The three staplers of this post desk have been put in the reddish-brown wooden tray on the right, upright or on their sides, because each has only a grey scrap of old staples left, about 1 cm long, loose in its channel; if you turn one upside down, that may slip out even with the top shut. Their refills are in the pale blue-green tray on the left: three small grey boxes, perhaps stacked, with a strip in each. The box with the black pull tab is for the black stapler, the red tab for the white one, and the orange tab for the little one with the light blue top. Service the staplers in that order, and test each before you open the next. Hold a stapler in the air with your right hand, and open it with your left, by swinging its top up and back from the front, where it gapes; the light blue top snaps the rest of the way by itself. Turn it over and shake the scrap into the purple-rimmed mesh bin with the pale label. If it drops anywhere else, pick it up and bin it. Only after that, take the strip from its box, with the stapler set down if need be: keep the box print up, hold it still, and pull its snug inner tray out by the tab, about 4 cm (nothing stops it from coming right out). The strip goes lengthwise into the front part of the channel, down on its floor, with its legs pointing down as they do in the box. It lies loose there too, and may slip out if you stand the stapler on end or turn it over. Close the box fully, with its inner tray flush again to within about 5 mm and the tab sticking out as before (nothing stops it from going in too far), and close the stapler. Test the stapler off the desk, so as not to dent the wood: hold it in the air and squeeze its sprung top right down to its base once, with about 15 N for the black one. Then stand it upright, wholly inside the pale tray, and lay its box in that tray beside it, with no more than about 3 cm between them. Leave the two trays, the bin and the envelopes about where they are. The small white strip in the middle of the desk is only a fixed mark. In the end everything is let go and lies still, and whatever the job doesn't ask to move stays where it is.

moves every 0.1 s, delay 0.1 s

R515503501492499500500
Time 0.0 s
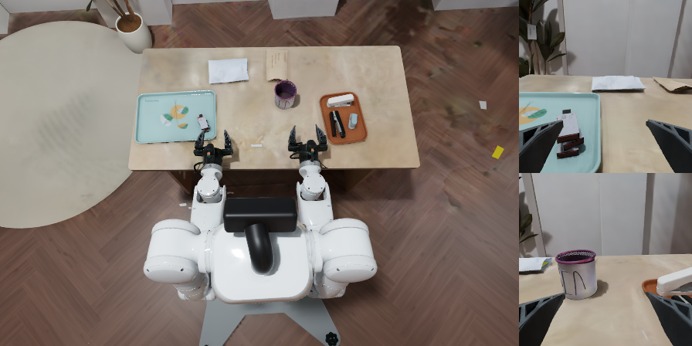C572 R544778388497513599600503503079e551755247 L454781386500516599600496500079e453754245

R530505502483497499500
R553501505476496498490
R563502507470495498490
R570499509470495497488
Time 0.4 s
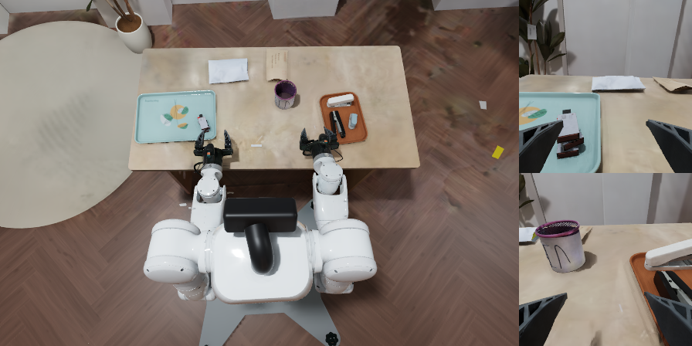C572 R557783388491543590600505508073e560754252 L454781386500516599600496500079e453754245

R567498510471495497493
R553499508478497497494
R538498508486498497500
R517503502492498498500
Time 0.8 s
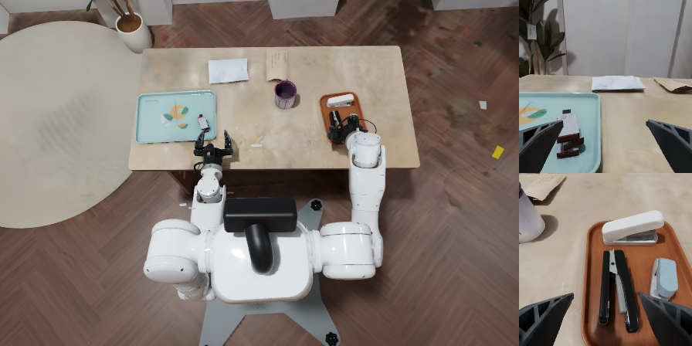C572 R579784391487573568599507512062e582749270 L454781386500516599600496500079e453754245

R510503499496499497500e518487505
R499502499
hold
hold
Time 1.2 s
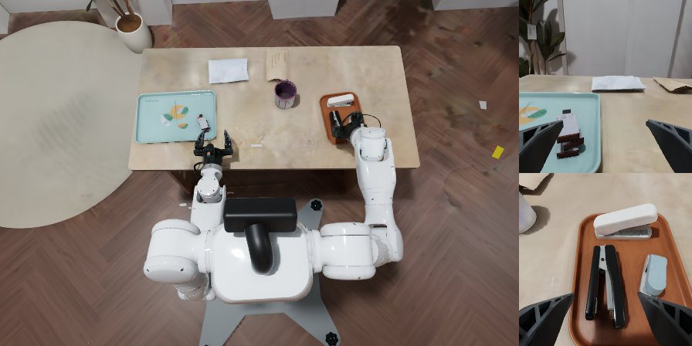C572 R583785391488576564599506513062e592743273 L454781386500516599600496500079e453754245

hold
R499511508500499500495
R496523515500498500495
R494529518500498500494
R494528520
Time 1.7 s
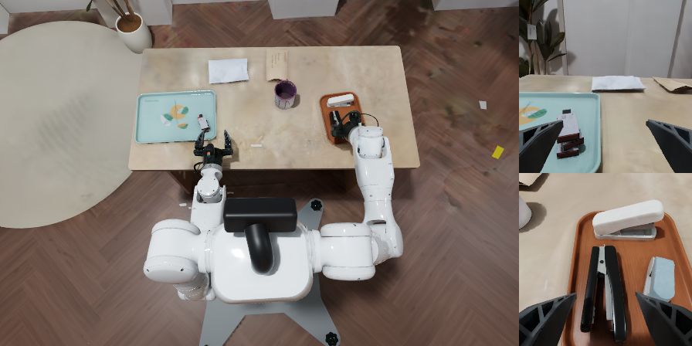C572 R582790395487576564599505514057e592742276 L454781386500516599600496500079e453754245

R494521515e500495517
R496514510e503494513
R500507505
R500502502
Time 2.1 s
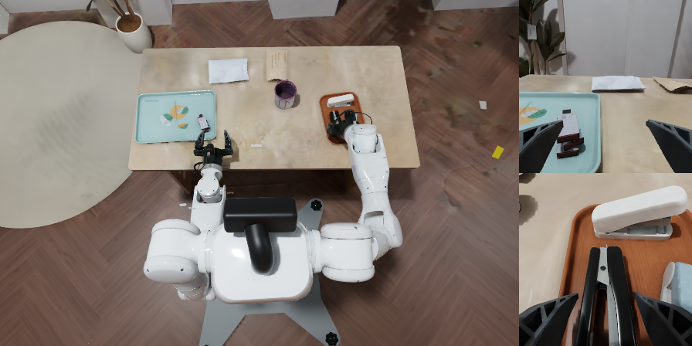C572 R580798400486576563599505515054e592741282 L454781386500516599600496500079e453754245

hold
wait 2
R500501500
R500503500
R500505500
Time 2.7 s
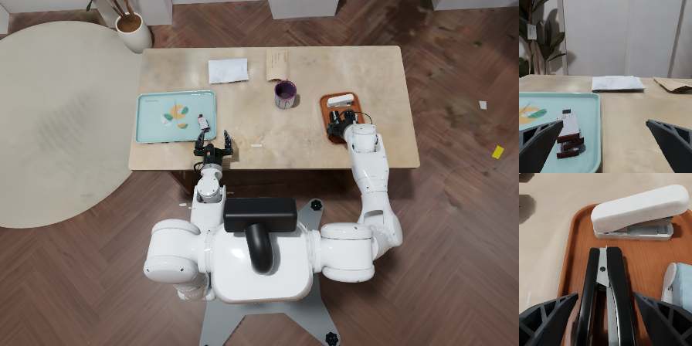C572 R580798401486576564599505515054e591741282 L454781386500516599600496500079e453754245

R499506500
R498505500
R498505500e505496502
R498505500e506495502
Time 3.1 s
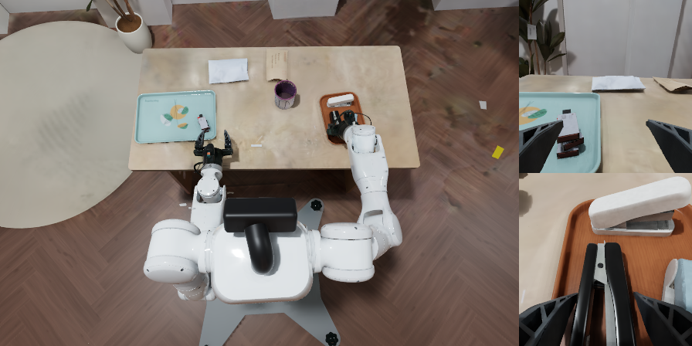C572 R580800401486576564599506515054e591741283 L454781386500516599600496500079e453754245

R500500500500500500500
R500500500
hold
hold
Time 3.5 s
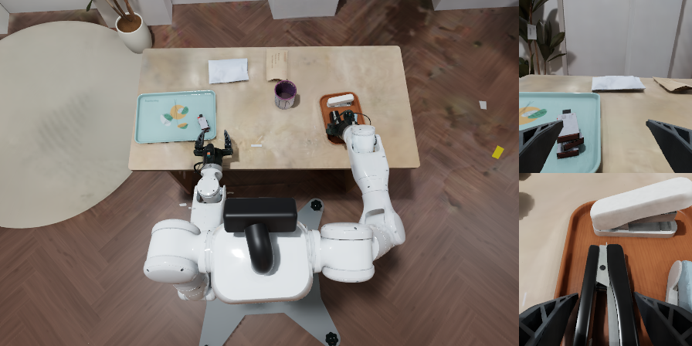C572 R580800401486575564599506515054e593740283 L454781386500516599600496500079e453754245

hold
R500498499500500499500
R500496498499500499500
R500497498499500499483
R501498500500500499483
R500499500500500500491
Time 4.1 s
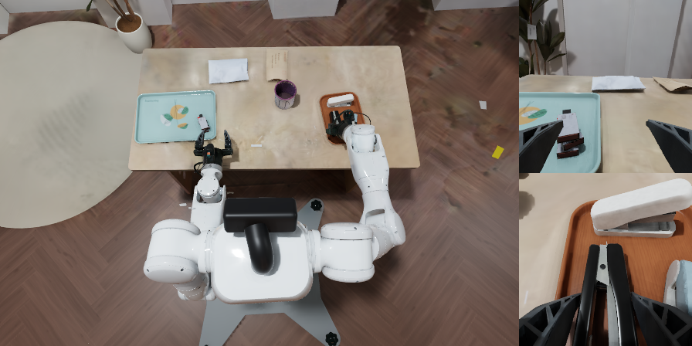C572 R580799401487576563599505515046e593740283 L454781386500516599600496500079e453754245

R500499500500500500494
R500499500500500500494
R500499500500500500494
R500499500500500500504
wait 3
R500490500 L511492499498512496494
R500479500 L522485497496523492494
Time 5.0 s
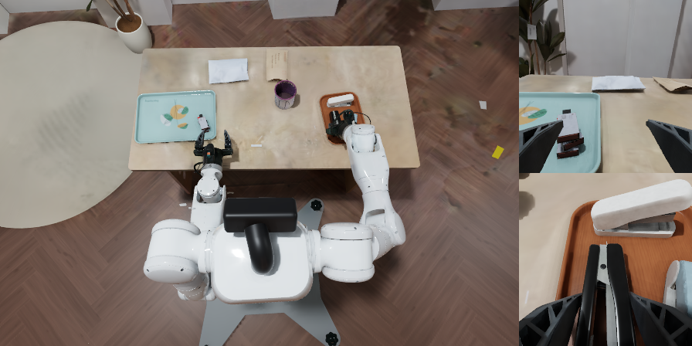C572 R580798400487577563599505515044e594739282 L458781386508518598599492493077e449754246

R479469499509487494500 L527474496493533490487
R458466495517475489500 L535469496490541488490
R441473488520467486500 L534463498489543490485
R439476486521465484500 L534466498488543492490
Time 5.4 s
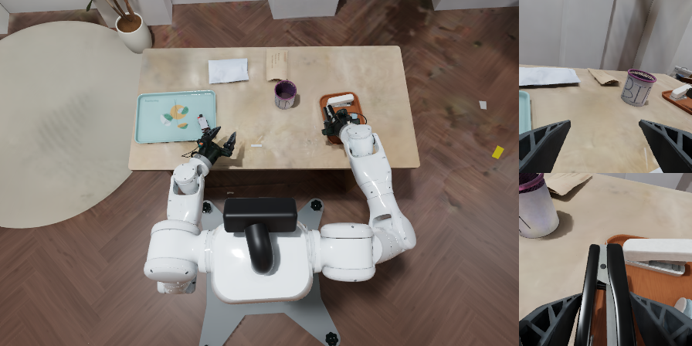C572 R570786400479567571593490536044e599736279 L471772383556524579582474450063e434753253

R438478485520464484500 L534467498487543494486
R437478486520464484500 L534469499486543496491
R439476488521465484500 L525475502489533499491
R438475488522465485500 L517483504492523501495
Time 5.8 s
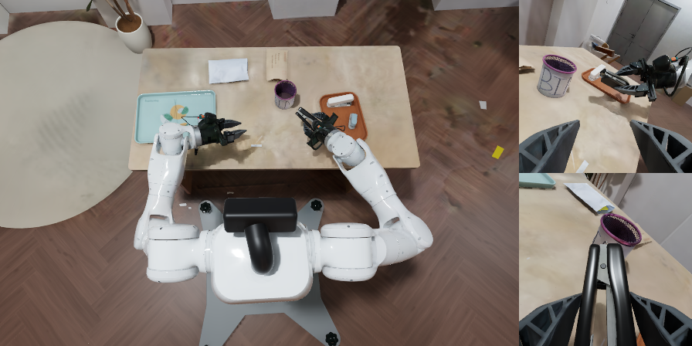C572 R542774394452550572552450569044e606729278 L486759380594528521533453418046e417745284

R439475488522465485500 L509493502496511501500
R440475489521465485500 L502498503
R442474490521466485500
R443474491521467486500 Le493495501
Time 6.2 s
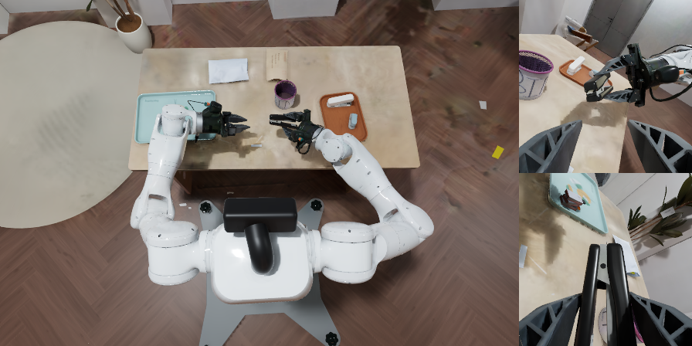C572 R520766389431543558508424565044e605727285 L489757380595529511525450417044e416740295

R456480494516475490500 Le492495501
R469485497511483493500
R485494499505492496500
R494497500
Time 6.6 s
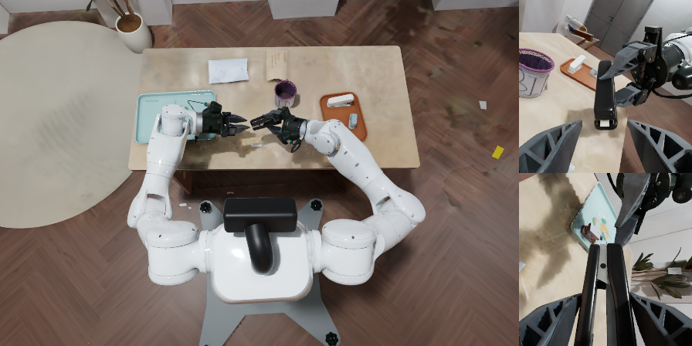C572 R505759387420543543478414546044e601727293 L489757381595530511525450417044e415739295

hold
hold
hold
hold
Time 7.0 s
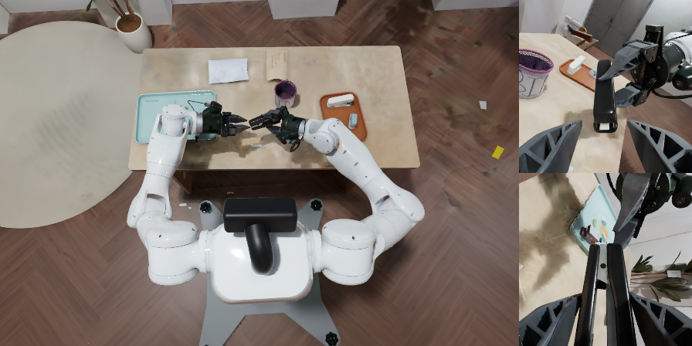C572 R504758387420543542478414545044e601727294 L489757380595529511525450417044e415739295

hold
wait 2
L510503501
L521507501
L527508500
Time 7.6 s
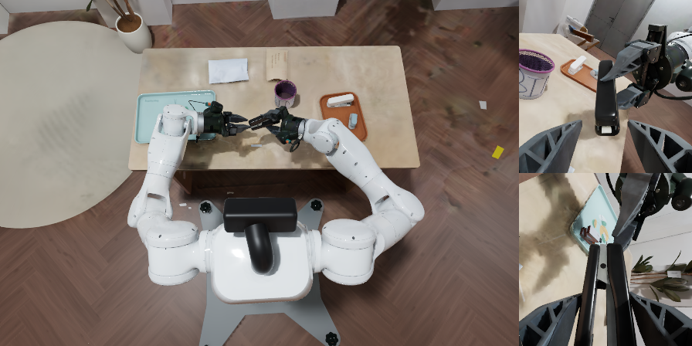C572 R504758387420543542478414545044e601727294 L491758381595530511526450417044e416739296

L525508501
L519506501
L514504501
L507502501500500500474
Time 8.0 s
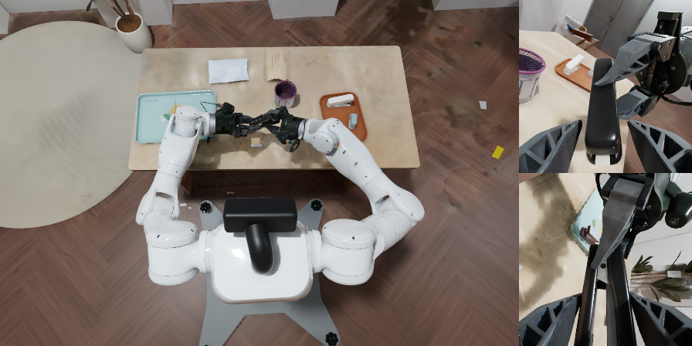C572 R504758387420543542478414545044e601727294 L499761382595530511525450417044e420741297

L503500500500500500474
L501500500500500500484
L501500500500500500489
L501500500500500500489
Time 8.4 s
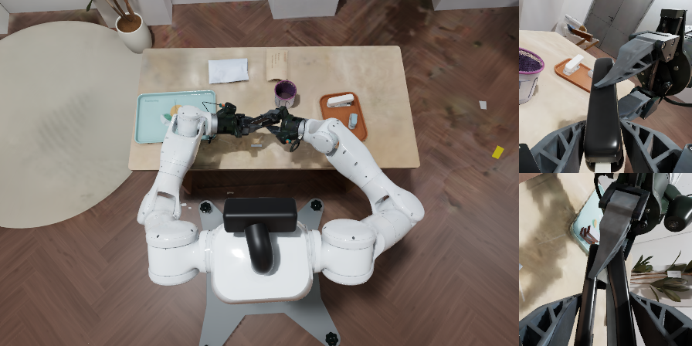C572 R504758387420543542477414545044e601727294 L501761382595530511525450417029e421741297

L501500500500500500489
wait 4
R499500500500500500517
R500500500500500500517
R512493493 L500499500
R524487487500500500493 L499498501
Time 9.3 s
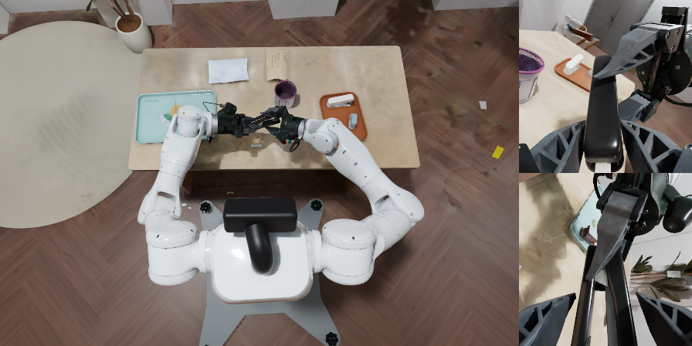C572 R505757386420543542478414545060e603725293 L501761382595530511525450417029e421741298

R539480485489504500500 L499498501511503502490
R546475483478508500500 L498498502521507503490
R540479494466512498500 L499498500535512506490
R529487501454515498500 L499499501546515508490
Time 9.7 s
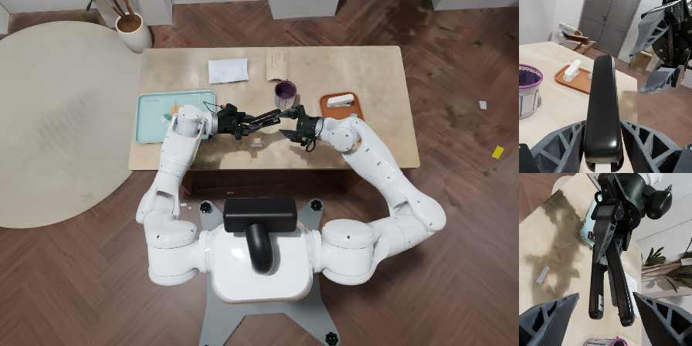C572 R519751380423553536482428567053e609718290 L501761382595531512521471406029e420740298

R505503508460513500493 L500499499541514507490
R487519511470511500493 L499499500531511506490
R476530507482505500495 L499499501516505503490
R474526508496501500500 L499499501504501500490
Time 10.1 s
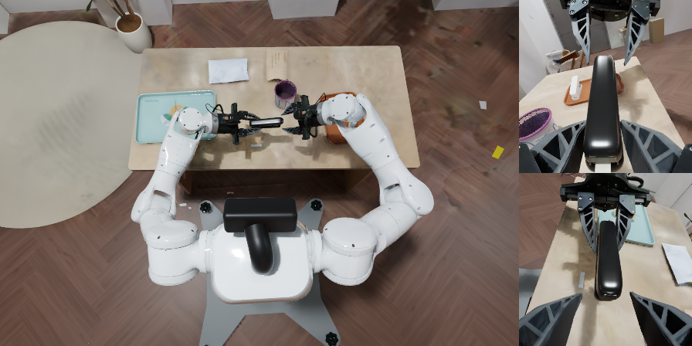C572 R518756382429568516496474596046e602719302 L501760383594533512504525403029e418739298

R482519504
R488513500
R495508501
R497505500
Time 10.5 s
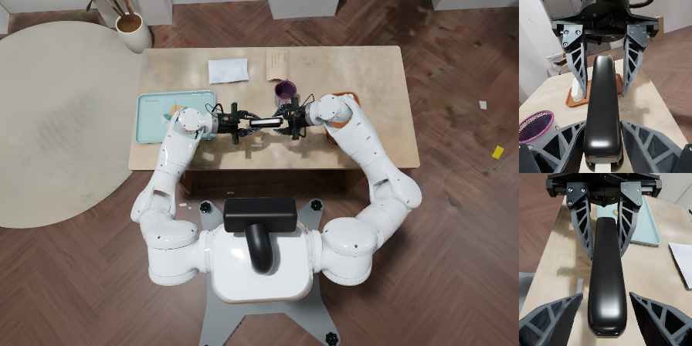C572 R513761383429568516496473596045e598721305 L501760383594533512504526403029e418739298

R500503501499500500472
R500502500499500500472
R500501500500500500484
R500501500500500500489
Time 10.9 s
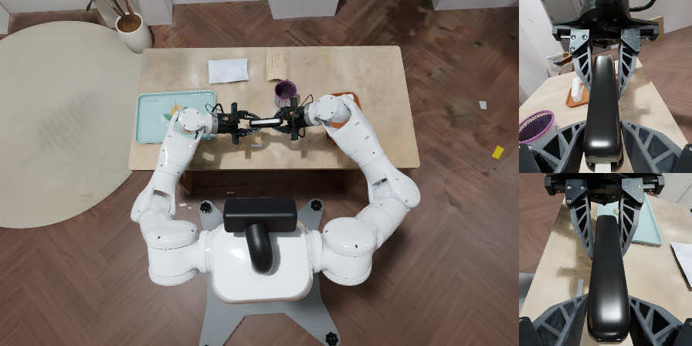C572 R513761383429568516496474597029e597722305 L500760383594533512504526403029e418739298

R500501500500500500489
R500501500500500500489
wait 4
L500500500500500500515
L500500500500500500515
L492492498500500502511
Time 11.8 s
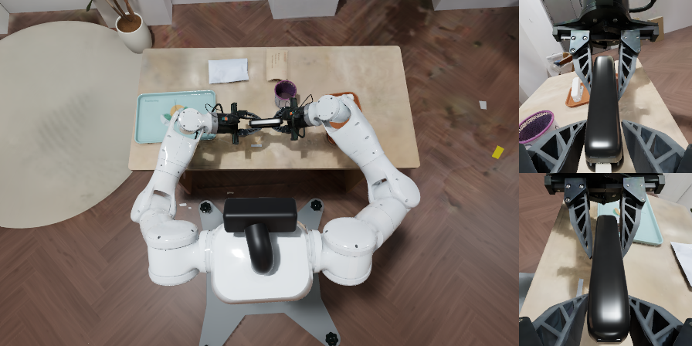C572 R513762383429568516496474597029e597722305 L500760383594533512504526403037e417739298

L484484497
L499478496501497510500
L518478494500495518500
L528477492501497516495
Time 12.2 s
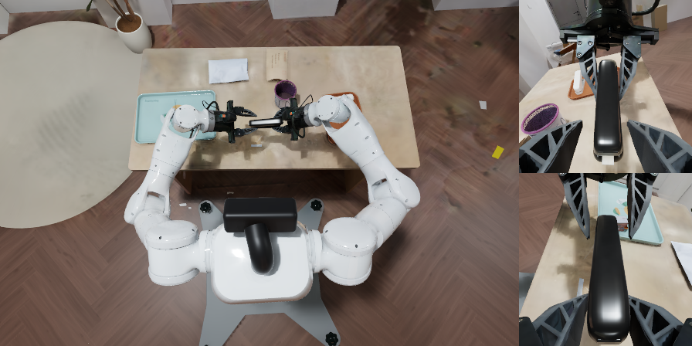C572 R513762383429568516496474597029e597722305 L498755382589543515505524403043e414736298

L523482494502498512495
L514490497501499506500
L507495498
hold
